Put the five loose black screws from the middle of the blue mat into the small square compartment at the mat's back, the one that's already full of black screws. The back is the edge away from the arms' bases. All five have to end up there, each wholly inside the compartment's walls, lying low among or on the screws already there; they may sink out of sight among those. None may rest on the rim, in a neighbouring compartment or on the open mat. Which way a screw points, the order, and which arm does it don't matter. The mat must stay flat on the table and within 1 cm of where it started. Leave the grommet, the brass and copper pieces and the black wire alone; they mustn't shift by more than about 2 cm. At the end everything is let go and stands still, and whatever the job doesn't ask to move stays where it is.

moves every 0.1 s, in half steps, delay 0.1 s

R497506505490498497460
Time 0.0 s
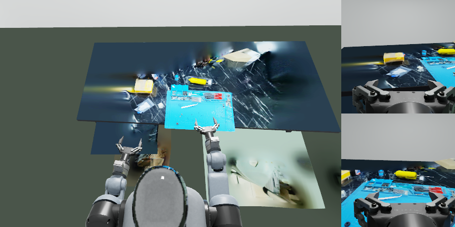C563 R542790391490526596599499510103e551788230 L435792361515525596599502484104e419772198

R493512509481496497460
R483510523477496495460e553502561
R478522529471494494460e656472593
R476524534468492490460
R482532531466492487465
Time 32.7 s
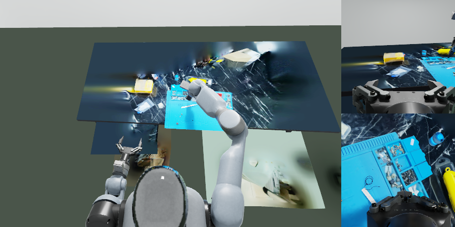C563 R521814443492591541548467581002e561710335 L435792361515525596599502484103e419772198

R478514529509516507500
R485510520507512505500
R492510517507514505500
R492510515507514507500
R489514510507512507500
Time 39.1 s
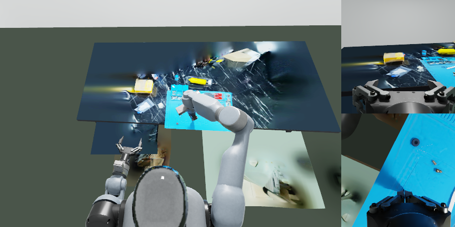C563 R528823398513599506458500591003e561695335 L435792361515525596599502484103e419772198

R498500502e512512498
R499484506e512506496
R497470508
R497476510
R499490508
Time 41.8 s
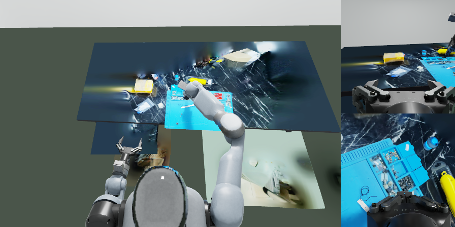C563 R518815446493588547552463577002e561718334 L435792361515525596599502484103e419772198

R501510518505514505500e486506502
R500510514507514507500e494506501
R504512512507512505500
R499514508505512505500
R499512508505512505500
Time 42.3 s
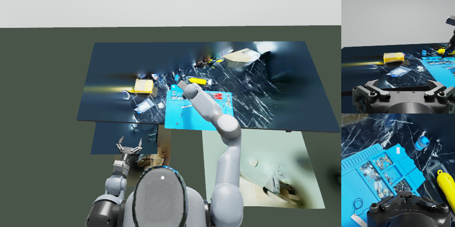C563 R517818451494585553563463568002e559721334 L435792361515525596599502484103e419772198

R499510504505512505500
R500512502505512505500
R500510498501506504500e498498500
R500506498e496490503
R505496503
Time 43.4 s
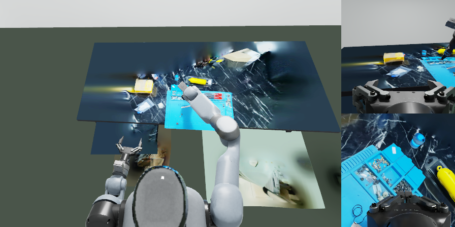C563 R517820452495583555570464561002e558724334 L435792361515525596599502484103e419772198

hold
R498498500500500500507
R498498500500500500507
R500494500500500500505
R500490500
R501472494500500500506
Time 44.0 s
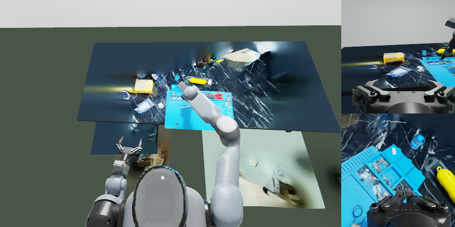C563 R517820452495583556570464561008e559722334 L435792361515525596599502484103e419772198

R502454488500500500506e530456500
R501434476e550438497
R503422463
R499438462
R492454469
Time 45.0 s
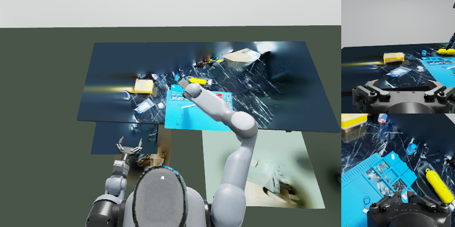C563 R518801443494583556570464561013e571708332 L435792361515525596599502484103e419772198

hold
hold
hold
hold
hold
hold
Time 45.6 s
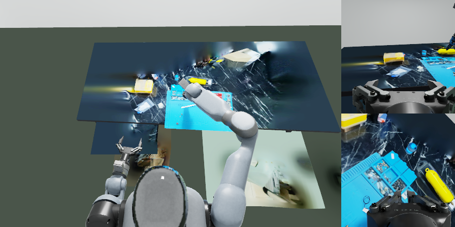C563 R518802443495583556570464561013e572708332 L435792361515525596599502484103e419772198

hold
hold
hold
hold
hold
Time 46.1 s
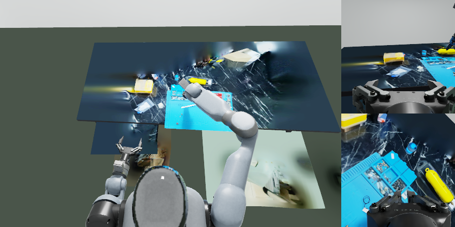C563 R518802443495583556570464561013e572708332 L435792361515525596599502484103e419772198

hold
hold
hold
hold
hold
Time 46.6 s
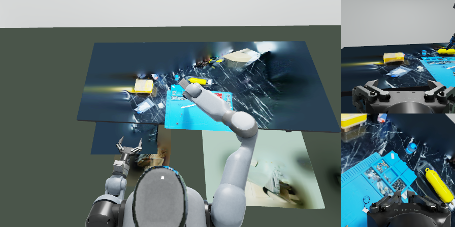C563 R518802443495583556570464561013e572708332 L435792361515525596599502484103e419772198

done
